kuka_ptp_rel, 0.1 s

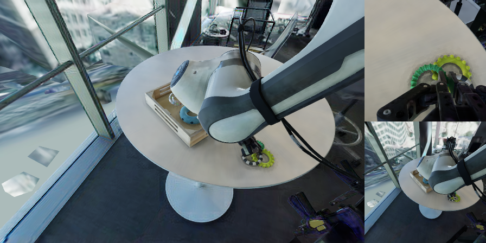R joints 26 42 5 -99 -21 99 -14, 450 169 33, -38 -59 -71, -84 54 0, 11. Camera 290 524 479, 60 -34 -73, -48 -88 1

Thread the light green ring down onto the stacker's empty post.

PTP_REL {A1 -0.73, A2 -2.01, A3 -0.21, A4 -1.09, A5 -0.30, A6 -0.64, A7 -0.99}
GRIP(0.3)
